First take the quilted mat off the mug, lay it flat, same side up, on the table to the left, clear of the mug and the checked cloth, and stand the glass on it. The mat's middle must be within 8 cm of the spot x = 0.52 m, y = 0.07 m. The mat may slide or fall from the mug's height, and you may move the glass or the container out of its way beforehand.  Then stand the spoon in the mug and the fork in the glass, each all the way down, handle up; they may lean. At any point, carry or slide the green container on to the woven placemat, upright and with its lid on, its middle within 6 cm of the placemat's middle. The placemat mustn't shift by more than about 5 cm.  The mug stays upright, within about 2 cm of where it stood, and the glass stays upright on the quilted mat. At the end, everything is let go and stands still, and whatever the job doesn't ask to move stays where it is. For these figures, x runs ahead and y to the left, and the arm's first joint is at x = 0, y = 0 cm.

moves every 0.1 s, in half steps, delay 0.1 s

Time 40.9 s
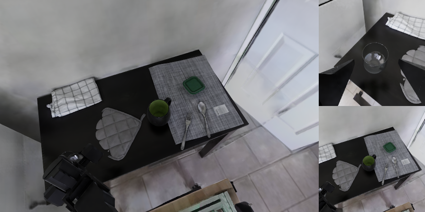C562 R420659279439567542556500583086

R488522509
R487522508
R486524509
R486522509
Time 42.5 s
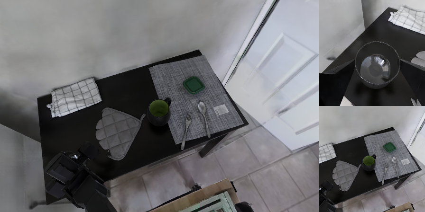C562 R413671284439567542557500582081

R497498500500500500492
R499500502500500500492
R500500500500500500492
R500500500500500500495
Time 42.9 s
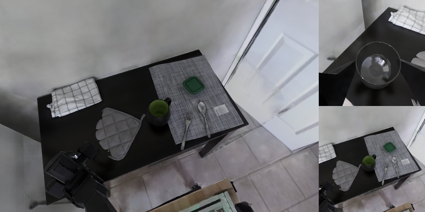C562 R413671284439567542556500583076

R500500500500500500495
R500492500500500500506
R500484500
R500478500
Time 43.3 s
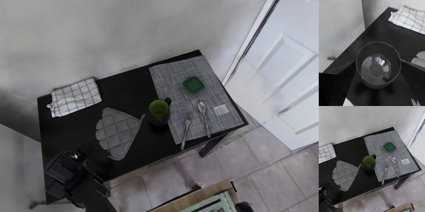C562 R413671284439568542556500583075

R500476500
R500478500
R500482500
R499486502
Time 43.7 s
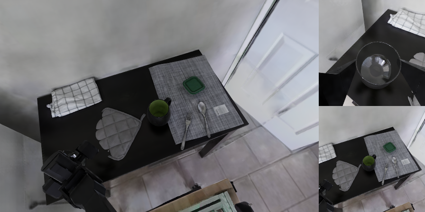C562 R413667284439568542556500583075

R497492500
R499496502
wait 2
R511498518500504500500
R541498566500518500500
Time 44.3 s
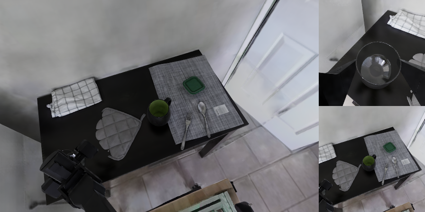C562 R413666285439568542557500582075

R581496621500536500500
R617496654502546501500
R637496651502548501500
R630498623500542500500
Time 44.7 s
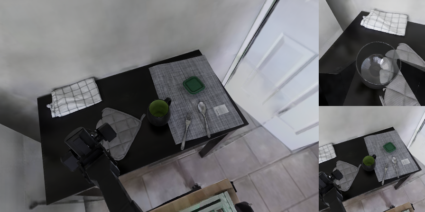C562 R431665308451567556575500566075

R589498577500528500500
R539498532500512500500
R505500506
hold
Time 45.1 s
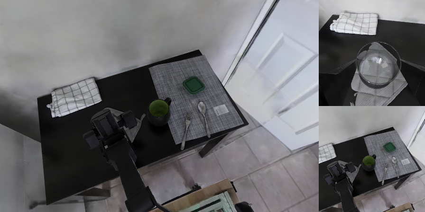C562 R446665321462567563585499552075

hold
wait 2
R500506500
R500522500
R500530500
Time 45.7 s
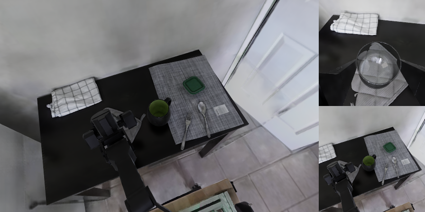C562 R446666321461567563585499553075

R500520500
R500506500
hold
hold
